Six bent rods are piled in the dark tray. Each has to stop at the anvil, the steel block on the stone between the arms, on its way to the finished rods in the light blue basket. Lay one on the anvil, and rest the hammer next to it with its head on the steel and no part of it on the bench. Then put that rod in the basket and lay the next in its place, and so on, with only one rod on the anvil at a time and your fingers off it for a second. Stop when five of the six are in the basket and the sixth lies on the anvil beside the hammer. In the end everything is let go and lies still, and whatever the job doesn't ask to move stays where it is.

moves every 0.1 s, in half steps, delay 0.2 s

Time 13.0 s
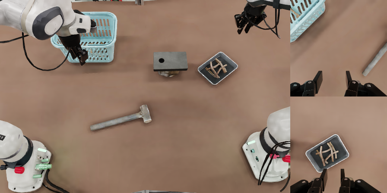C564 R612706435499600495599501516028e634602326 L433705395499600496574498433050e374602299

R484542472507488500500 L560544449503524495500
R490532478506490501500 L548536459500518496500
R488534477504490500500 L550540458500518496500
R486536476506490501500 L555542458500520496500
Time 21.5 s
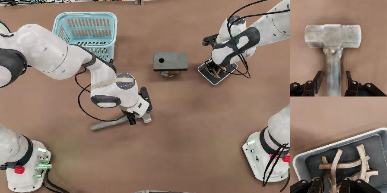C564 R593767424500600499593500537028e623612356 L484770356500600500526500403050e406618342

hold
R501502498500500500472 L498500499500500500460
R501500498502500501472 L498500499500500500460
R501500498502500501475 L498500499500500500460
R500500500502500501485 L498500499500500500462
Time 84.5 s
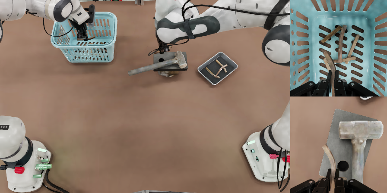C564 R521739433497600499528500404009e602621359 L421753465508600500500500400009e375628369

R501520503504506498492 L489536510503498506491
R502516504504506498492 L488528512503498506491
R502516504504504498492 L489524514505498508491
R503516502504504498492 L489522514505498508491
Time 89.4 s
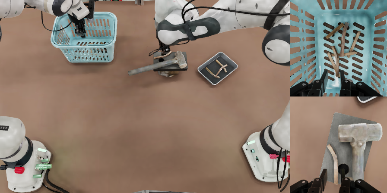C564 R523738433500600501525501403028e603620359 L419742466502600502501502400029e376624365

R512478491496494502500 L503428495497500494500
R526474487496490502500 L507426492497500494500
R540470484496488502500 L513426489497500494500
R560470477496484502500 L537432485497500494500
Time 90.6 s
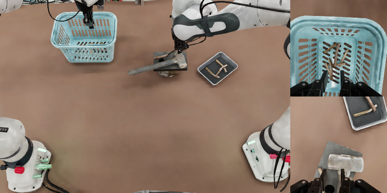C564 R543732431503600499539498408028e613612351 L438720459503600502506502400028e381618357

R541494485501486510500 L570498488498496496500
R543492486501484510500 L574502488498494496500
R549494485502482508500 L579504488498494496500
R556494484502480508500 L589504487499494497500
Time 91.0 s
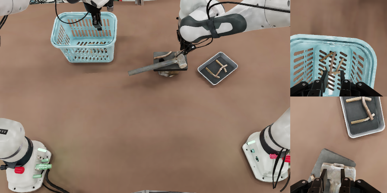C564 R549733429503600499545497411028e616610348 L448719455504600502509501400028e383618356

R544494489502486508500 L570504492
R547496488502486508500 L572504492498496499500
R548498489502484508500 L577504492498494499500
R555500489502482508500 L588504489498494499500
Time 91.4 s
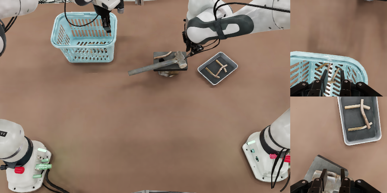C564 R557733427503600498551497414028e619608345 L459719452504600502512501401028e387619357

R543498490502486508500 L571506493
R545500491502484508500 L576508494499496497500
R547502491502482508500 L578508493499494497500
R554506490503482506500 L589510490499494497500
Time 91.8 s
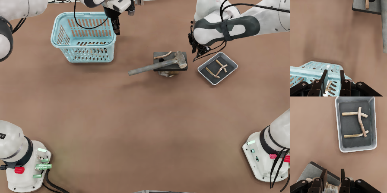C564 R564734426503600498557497418028e622607342 L470719448504600502514501401028e391622359

R542504492503486506500 L571508493
R542506492503486506500 L577512492498496499500
R544508493504484509500 L581514492498494499500
R551512493504482509500 L591514491500494500500
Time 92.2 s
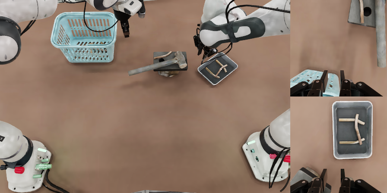C564 R572736425503600498562496422028e624606340 L481720445505600502517501401028e396625360

R542508495504486509500 L575514495
R542510495503486506500 L577516495499496497500
R542510495503484506500 L579518496499494497500
R548514493505484508500 L587518494499494497500
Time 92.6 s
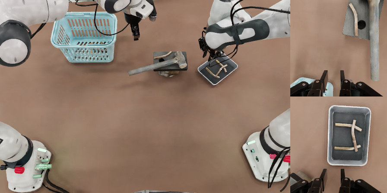C564 R579739423503600498567496426028e625605339 L492721442504600502519501402028e401629361

R539510497505486508500 L571516498
R542510495505488508500 L576518496500496500500
R544510496505486508500 L581518497
R547512495505486508500 L589518495500494500500
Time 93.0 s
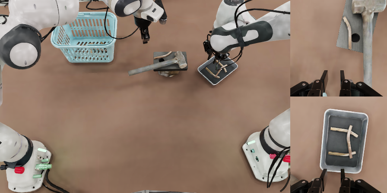C564 R586743422503600498572496431028e627605338 L504723438505600502522501402028e408635363

R539508497503488506500 L575516498
R534506497503490506500 L570516500
R529504498505490508500 L561514503
R525504501505492508500 L554512506
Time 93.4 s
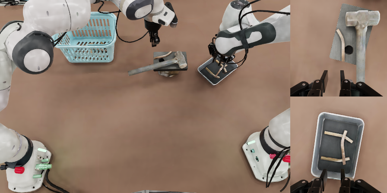C564 R592745421503600497575496435028e628605338 L513725435504600502524501403028e414640363

R525502501505492508500 L550510506501498498500
R520500502506494506500 L543510507
R517498503506494506500 L538508506
R514496504506494506500 L534508506
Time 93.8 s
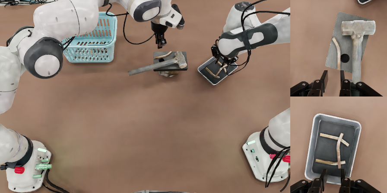C564 R597748420503600497578496437028e628605338 L520726434504600502525501403028e420647363

R514494504506494506500 L531506507
R516494505506494506500 L529506506502498497500
R515496506506496506500 L529506506
R510494506504496505500 L522506506
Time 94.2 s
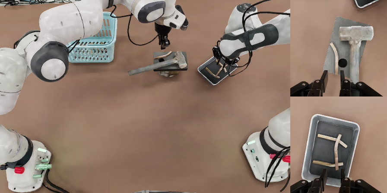C564 R598748420502600497579496438028e629605338 L523727433504600502526501403028e423650363

R508492507504496505500 L517504507
R505492508504496505500 L512504507
R505492508504498505500 L509502508
R505492508504498505500 L509502508
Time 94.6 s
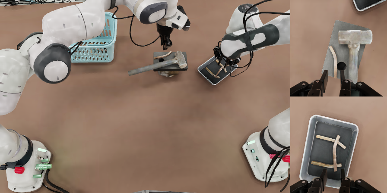C564 R599749419502600497579496439028e629605338 L525728433505600502527501404028e424652362

R502492504504498505500 L509502505
R499494502 L507504504
R498496499 L503502502
R497498498
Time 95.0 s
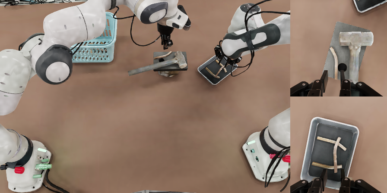C564 R600748421501600499580498440028e629604337 L526728434505600503527501404028e425653362

hold
hold
hold
hold
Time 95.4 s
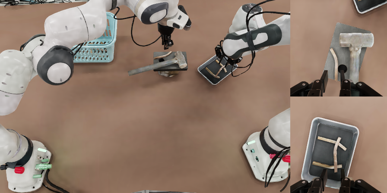C564 R600748420500600500580500440028e630604336 L527728434505600503527501404028e425654362

hold
hold
hold
hold
R506528513 L502524501
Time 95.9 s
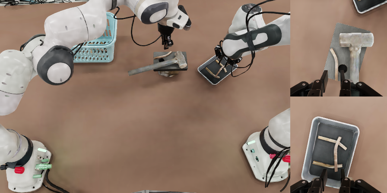C564 R600748420500600500580500440028e630604337 L527728434505600503527501404028e425654363

R513554526502500501500 L505548503501498498500
R517574533 L509564505
R516586528 L510576506
R512584523 L511574504
R506572522 L510566503503496495500
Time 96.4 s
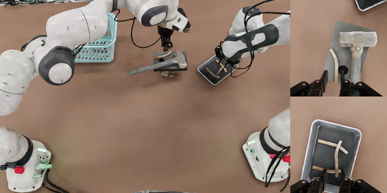C564 R602754423499600501580501440028e628606342 L527735434505600502526501404028e426656363

R503558523 L510554503503496495500
R501540522500498500500 L506534501502496497500
R499534521 L505526503
R500530519 L505522503502496497500
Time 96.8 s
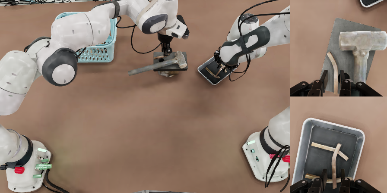C564 R602763423500600501580501440028e626608350 L527744434505600502526501403028e426659364

R500530516 L507524504502496497500
R500530516 L505524503502496497500
R502530513 L502524501
R502528508496500500500 L499522497501496498500
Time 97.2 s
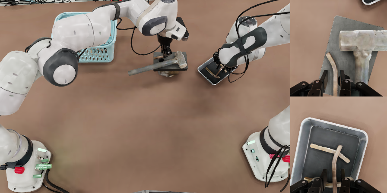C564 R602765424499600502580502440028e625610352 L527746434505600502526501403028e426660364

R504526505 L498520496
R502520508 L499514497
R501516510 L500510500
R500512512 L502506501
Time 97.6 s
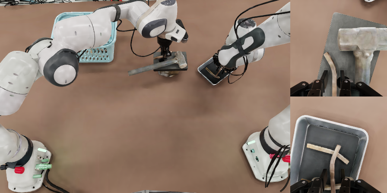C564 R603767423500600501580501440028e624611354 L527748434504600502526501403028e426661364

R499512513 L502506501
R499510513 L502506501
R499510513 L502506501
R498510511 L500506500
R498508508 L497506498
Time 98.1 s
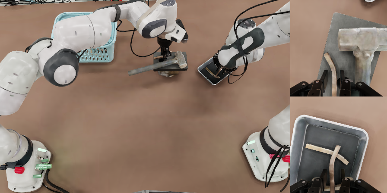C564 R603768423500600501580501440028e624611355 L527748434505600502526501403028e426660364

R496506502 L498506496
R496502500 L498506496
R497500498 L498506496
R499498497 L498506496
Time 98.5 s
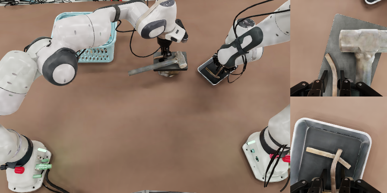C564 R603770425500600500580500440028e624612357 L527748434506600503528501404028e426659365

R499496497 L498506496
R502496497 L498506496
R502496497 L498506496
R502496497 L498506496
R502496497 L498506496
R500496496 L498506496
R500496496 L498506496
R500496496 L498506496
R500496496 L498506496
R500496496 L498506496
R500496496 L498506496
R500496496 L498506496
R500498496 L498506496
R500498496 L498506496
R500500496 L498506496
L498506496
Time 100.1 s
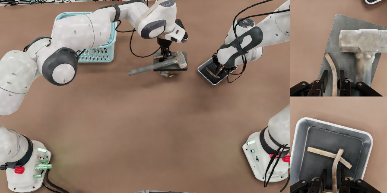C564 R603769425499600500580501440028e624612357 L527748434506600503528502404028e426659365

L498506496
L498506496
L498506496
L498506496
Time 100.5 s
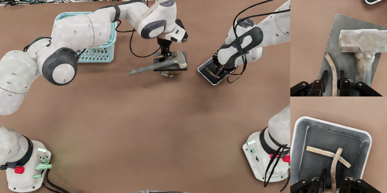C564 R603769424500600500580500440028e624612357 L527748434506600503528502404028e426659365

R500500500498500499472 L498506496499500502472
R500500500498500499472 L498506496499500502472
R499500502500500500475 L499506495497500501474
R498500503500500500485 L499506490496500502484
R498500503500500500491 L500506488496500502491
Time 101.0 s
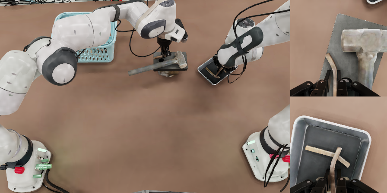C564 R603769424500600499580500440012e624612357 L527748435506600504528503404013e426659365

R498500503500500500491 L500506488496500502491
R498500503500500500491 L500506488496500502491
L500506488
L500506488
L500506488
L500506488
R499482502 L500488488
R499464502 L500470488
R500424500 L500430488
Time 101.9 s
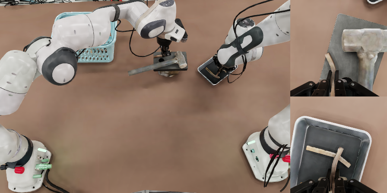C564 R603769424500600499580500440009e624612356 L527748435506600504528503404009e425659365

R502390501 L501388491
R503406499 L502392497
R504434498 L503414499
R507470492 L502448497
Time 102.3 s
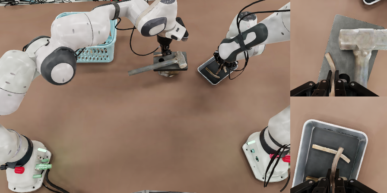C564 R602758425500600498580499440009e626609350 L526741434505600503528502404009e425657364

R509496489 L505472496
R509508489 L505482496
R509510489 L505482496
R508506495 L506482497
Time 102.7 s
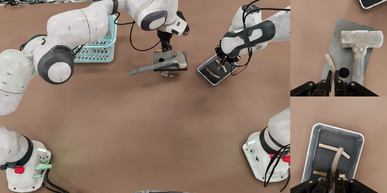C564 R602753425499600499580500440009e628606344 L526737434504600504528503404009e425655363

R506504501 L507484500
R504500505 L506492501
R503500506 L502498504
R501500505 L501504505
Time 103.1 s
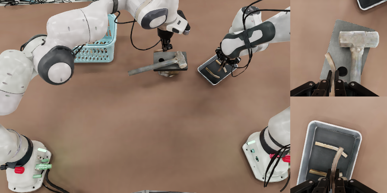C564 R602754423500600498580499440009e628606344 L527734433505600503528501404009e425655363

R500500504 L500506504
L501506503
hold
hold
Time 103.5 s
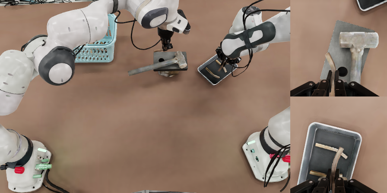C564 R603754424500600499580500440009e628606344 L527734434505600502528501404009e426656363

hold
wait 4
R477482503 L487492502
R455462506500504500491 L474482505
R442450508 L447472511
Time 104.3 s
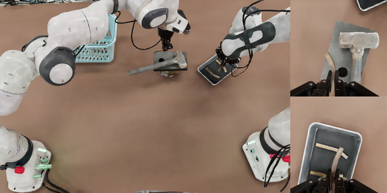C564 R602754424500600499580500440009e628606344 L527734434505600503528501404009e425656363

R438444507498506499491 L421464512498504499491
R440444507497506498491 L402460512
R446448505497508498491 L391460508500506500491
R448450506494508499491 L389462499500506500491
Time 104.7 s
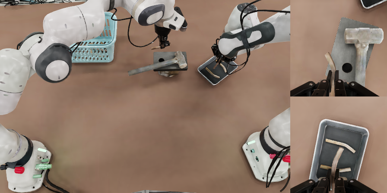C564 R595749425499600502579502438009e628606341 L522732437505600502527501404009e422652364

R449452504494508499491 L389466490500508500491
R446452505494508499491 L390468486500508500491
R444452504494508499491 L390470486500508500491
R444452504494508499491 L389472488500508500491
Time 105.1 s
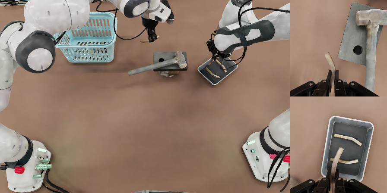C564 R588742426499600502576502435009e627605339 L508726442506600502525501403009e412640365

R442456503494508499491 L391476489502508501491
R441458505494508499491 L391480489502508501491
R440460504494508499491 L392482490502508501491
R437466505495508497491 L392488490500508500491
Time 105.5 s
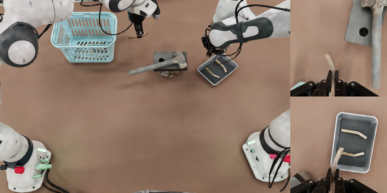C564 R580736428499600502573502432009e627605338 L493722445506600502522500402009e403631363

R437470505495508497491 L392492490500508500491
R436476506495508497491 L391494492502508501491
R432482509492508498491 L392496490502508501491
R431490510492510498491 L394498491503510499491
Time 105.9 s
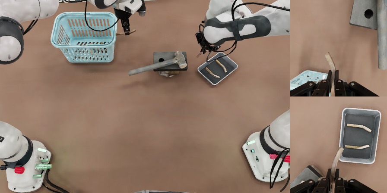C564 R570730428499600503570503428009e625605338 L476720448505600501518500402009e395624360

R430494512492510498491 L394500491503510499491
R427500513492508498491 L394502491503508499491
R426504512492508498491 L394502491502508501491
R425506514492508498491 L397502490502508501491
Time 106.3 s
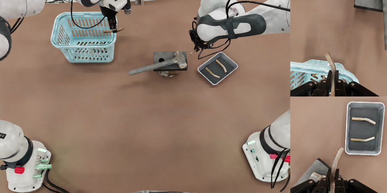C564 R563728429499600503566503425009e623606339 L464719450506600501514500401009e389620358

R423506513492508498491 L397502493502508501491
R423506513492508498491 L397502493502508501491
R423506513492508498491 L396502495502508501491
R423506513493508496491 L394502495502508501491
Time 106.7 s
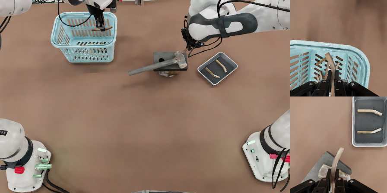C564 R553728430498600503563503422009e620607343 L449719453506600500510499401009e384617355

R423508513493508496491 L395502496502508501491
R423508513492508498491 L395502496504506500491
R421512512492508498491 L398512496504506500491
R421514512492508498491 L399520494503506502491
